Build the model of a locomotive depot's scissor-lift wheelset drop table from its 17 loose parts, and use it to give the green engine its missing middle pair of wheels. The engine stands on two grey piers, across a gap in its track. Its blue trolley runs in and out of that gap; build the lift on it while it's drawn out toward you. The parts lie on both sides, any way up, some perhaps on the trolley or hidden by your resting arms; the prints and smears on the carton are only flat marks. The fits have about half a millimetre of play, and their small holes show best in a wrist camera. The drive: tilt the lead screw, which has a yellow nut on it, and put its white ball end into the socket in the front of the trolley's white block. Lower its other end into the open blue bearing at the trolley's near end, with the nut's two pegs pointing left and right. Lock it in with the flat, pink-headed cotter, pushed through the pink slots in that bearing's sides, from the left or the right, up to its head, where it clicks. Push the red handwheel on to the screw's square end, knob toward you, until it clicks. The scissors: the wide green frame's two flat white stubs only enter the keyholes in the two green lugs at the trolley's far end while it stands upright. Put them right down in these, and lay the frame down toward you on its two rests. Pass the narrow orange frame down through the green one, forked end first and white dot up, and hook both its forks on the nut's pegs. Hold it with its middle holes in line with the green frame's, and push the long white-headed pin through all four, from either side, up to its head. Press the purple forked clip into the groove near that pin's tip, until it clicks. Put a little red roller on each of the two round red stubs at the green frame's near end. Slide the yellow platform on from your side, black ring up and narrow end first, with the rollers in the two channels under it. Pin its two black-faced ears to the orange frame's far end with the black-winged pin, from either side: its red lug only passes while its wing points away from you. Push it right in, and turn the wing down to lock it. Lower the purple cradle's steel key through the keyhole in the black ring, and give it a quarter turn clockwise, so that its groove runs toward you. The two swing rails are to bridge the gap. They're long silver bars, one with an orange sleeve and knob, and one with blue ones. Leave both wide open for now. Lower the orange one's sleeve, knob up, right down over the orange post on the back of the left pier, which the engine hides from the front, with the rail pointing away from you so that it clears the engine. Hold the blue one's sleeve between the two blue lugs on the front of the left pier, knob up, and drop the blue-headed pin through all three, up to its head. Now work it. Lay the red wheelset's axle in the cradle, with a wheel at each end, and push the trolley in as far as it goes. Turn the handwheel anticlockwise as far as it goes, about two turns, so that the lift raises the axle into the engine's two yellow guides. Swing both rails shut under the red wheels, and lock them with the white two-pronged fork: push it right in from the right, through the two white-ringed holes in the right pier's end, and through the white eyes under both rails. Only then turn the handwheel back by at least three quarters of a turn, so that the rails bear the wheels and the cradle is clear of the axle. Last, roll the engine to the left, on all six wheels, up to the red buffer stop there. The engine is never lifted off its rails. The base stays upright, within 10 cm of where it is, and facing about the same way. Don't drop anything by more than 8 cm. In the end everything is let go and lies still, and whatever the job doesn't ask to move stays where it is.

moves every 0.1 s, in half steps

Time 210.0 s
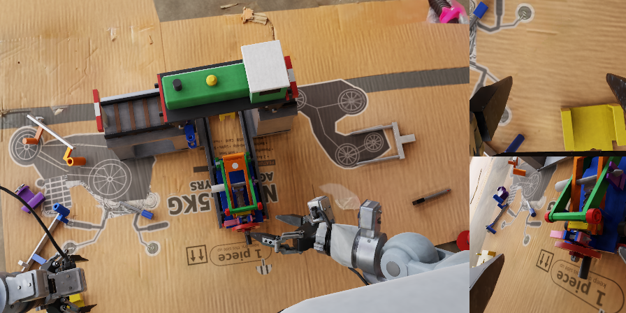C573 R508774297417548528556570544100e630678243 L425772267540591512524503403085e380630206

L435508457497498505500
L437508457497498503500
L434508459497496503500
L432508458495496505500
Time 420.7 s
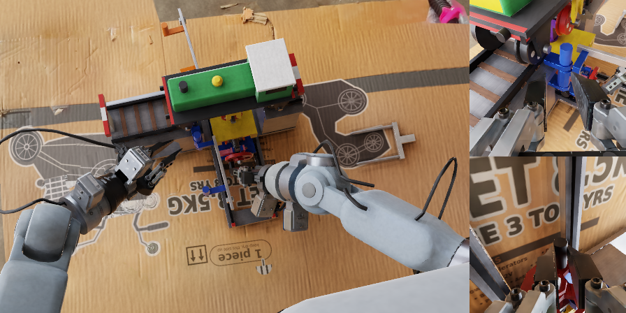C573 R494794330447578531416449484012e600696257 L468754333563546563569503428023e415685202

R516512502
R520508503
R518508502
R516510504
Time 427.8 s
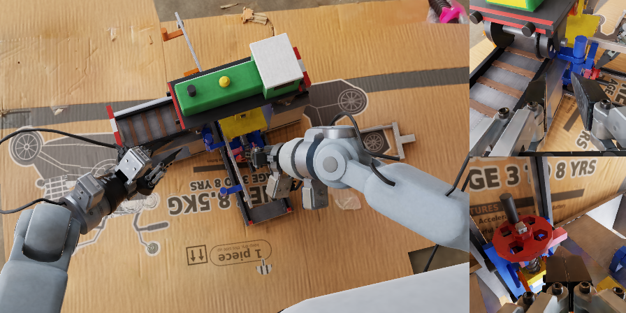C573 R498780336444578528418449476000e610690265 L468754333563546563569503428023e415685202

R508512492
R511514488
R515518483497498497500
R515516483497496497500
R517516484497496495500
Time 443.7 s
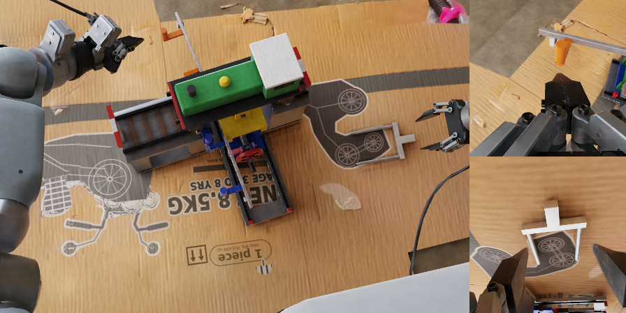C573 R597783346455589503512510401061e639646285 L450750388558561554568500427000e419677262

R522502503503494497500e496486517
R521502505503492497500e495482521
R516500502502492499500
R510500502
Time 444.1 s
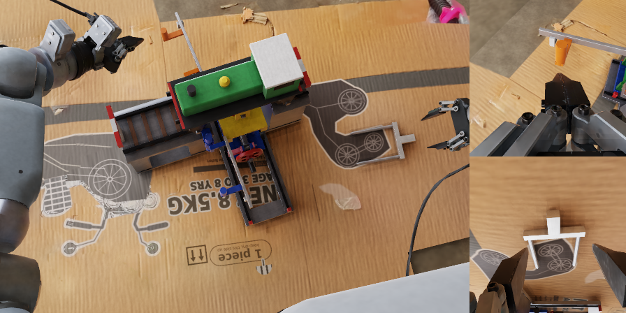C573 R600783347455589503516511402061e638645287 L450750388558561554568500427000e419677262

R504500501
R504500501
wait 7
L510510511
L519522521
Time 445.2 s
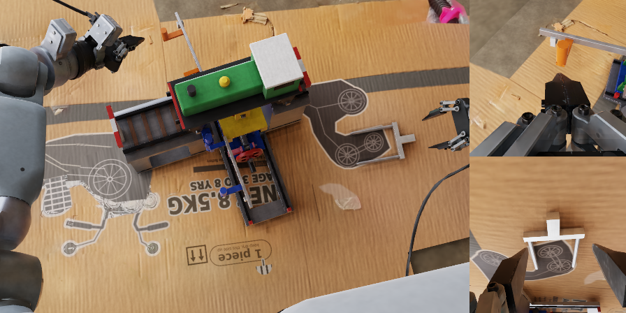C573 R600783347456590503517512402061e638645287 L451751389558561554568500426000e420677263

L525524523
L518524519
L509518515
L508516510
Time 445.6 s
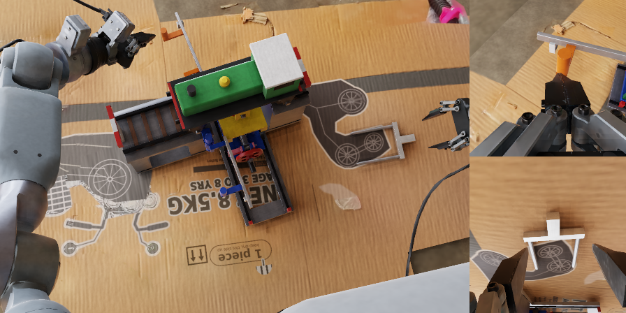C573 R600783347456590503517512402061e638645287 L455755393558561554568500426000e425676269

L512508509
L518504509
L531500516496502501500
L540502520491504502500e526478544
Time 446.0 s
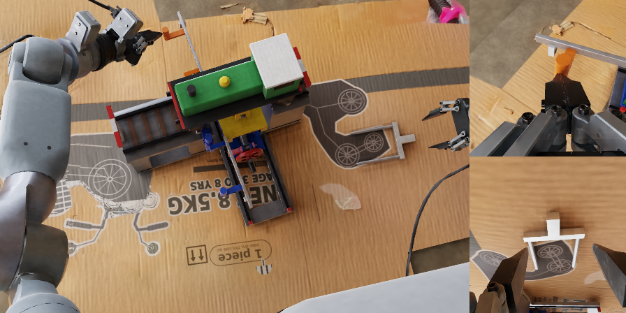C573 R600783347456590503517512402061e638645287 L460756395558563552567499426000e428675273

L552498523489504501500
L553500519487504501500
L557502510487504501500
L556502506487502503500
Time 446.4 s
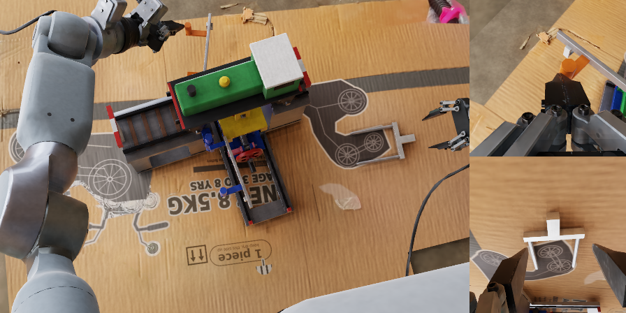C573 R600783347456590503517512402061e638645287 L471756398559568544565493424000e435671281

L559502496489502503500
L562500493489504501500
L562498485489506501500e509496506
L559500480489504501500
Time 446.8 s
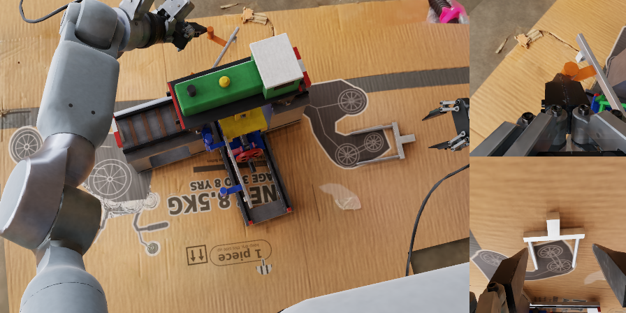C573 R600783347456590503517512402061e638645287 L483756396559572537564487424000e438671283

L550500475491504504500
L546500474491504502500
L537504476492504500500
L526502478494502500500
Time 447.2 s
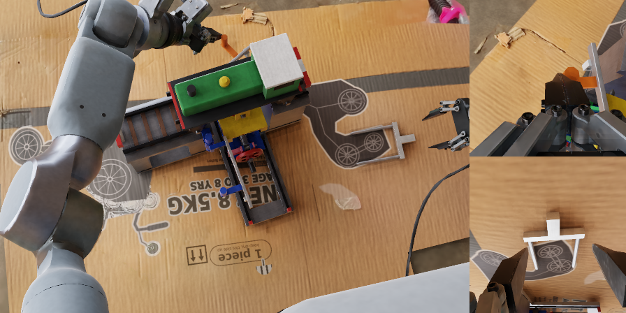C573 R600783347456590503517512402061e638645287 L491756392559575531562483424000e438672282

L522502479496502501500
L517502482496502501500e488498497
L512504486e489494501
L506504491
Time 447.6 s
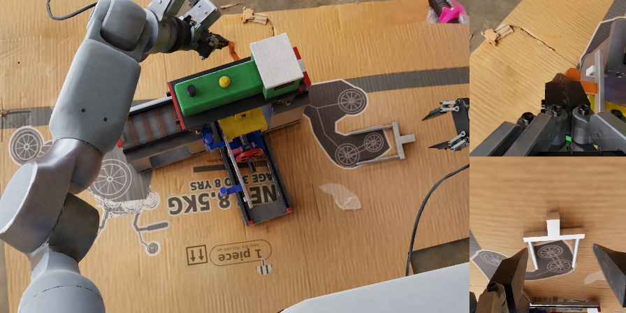C573 R600783347456590503517512402061e638645287 L494756388558576529562482423000e437672281

L508500492498502501500
L509500488
L510500486496500499500
L509500490
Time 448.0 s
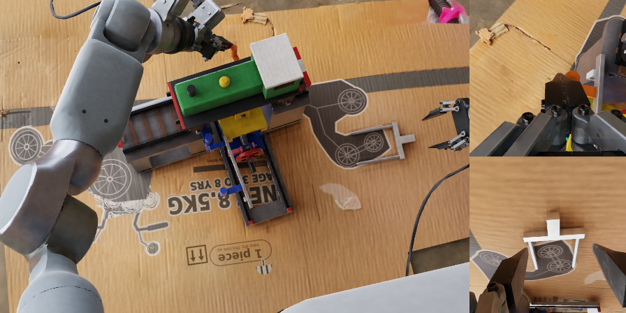C573 R600783347456590503517512402061e638645287 L495756386558577527561480423000e436672281

L503502495
hold
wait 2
L501502496
L504502493498502501500
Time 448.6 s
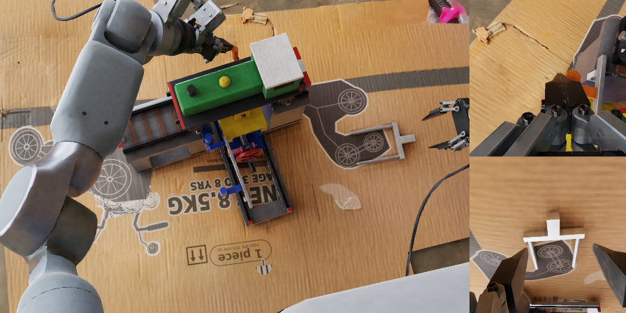C573 R600783347456590503517512402061e638645287 L496756385559577526561480423000e436673280

L506502491
L506500491
L508498492
L504502491498500500500
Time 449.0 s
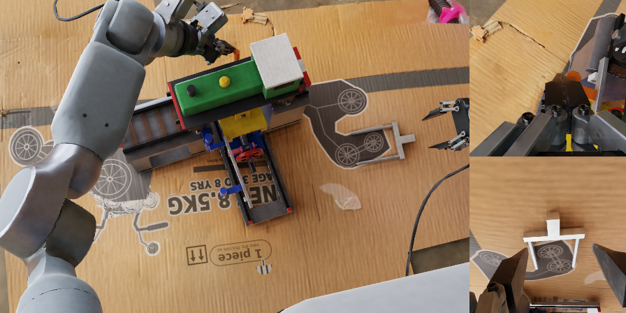C573 R600783347456590503517512402061e638645287 L497756384558577526561479423000e435673279

L507502489e489492501
L507500489e485492500
L500502490
L504500491
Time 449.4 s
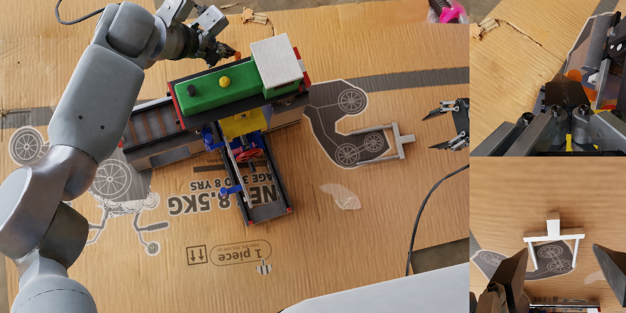C573 R600783347456590503517512402061e638645287 L497756383558577525561479424000e433672279

L506500491
L506502493
L506502493
L506502493
L505502495
L507502496
L507502496
L500500500
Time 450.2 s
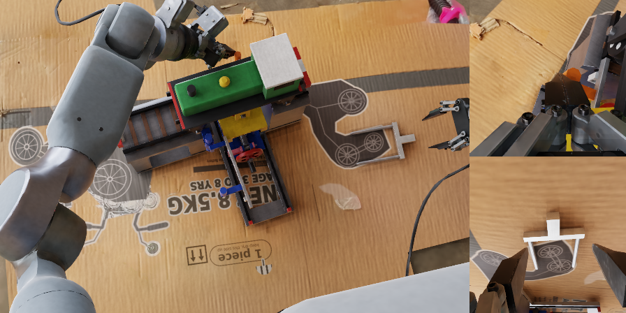C573 R600783347456590503517512402061e638645287 L497756382558577526561479424000e433672278

hold
hold
hold
L497494503
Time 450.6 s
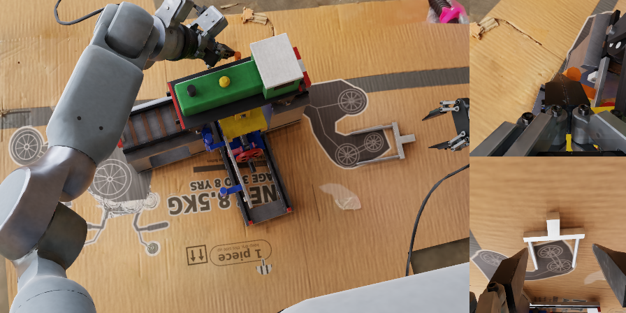C573 R600783347456590503517512402061e638645287 L497756382558577525561479424000e433672279

L492490506
L483480504
L476470498
L468462496
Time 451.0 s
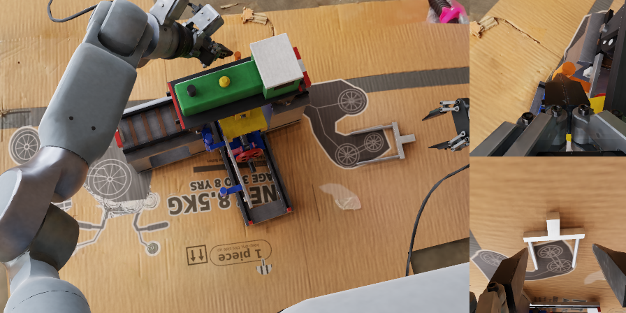C573 R600783347456590503517512402061e638645287 L494752381559577524560478423000e430671278

L466456498
L477470502e465484491
L488486505e480488499
L490498506
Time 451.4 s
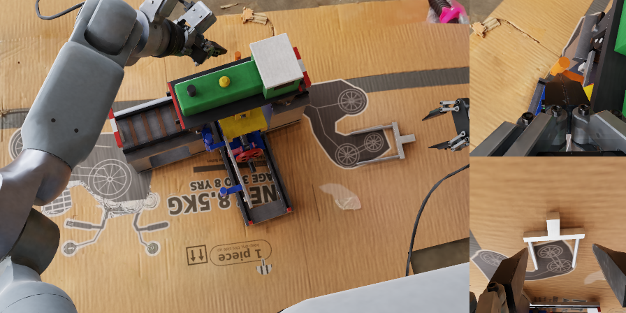C573 R600783347456590503517512402061e638645287 L492748380559577524560477423000e425669276

L490496508
L489496510
L489496510
L492498506
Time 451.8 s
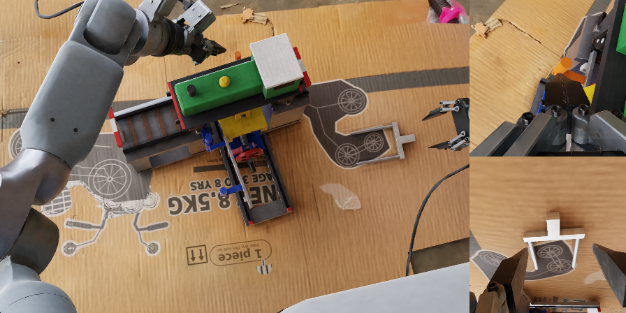C573 R600783347456590503517512402061e638645287 L491748380559577524560478423000e425669277

L495498505
hold
hold
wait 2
L500482494501498502500
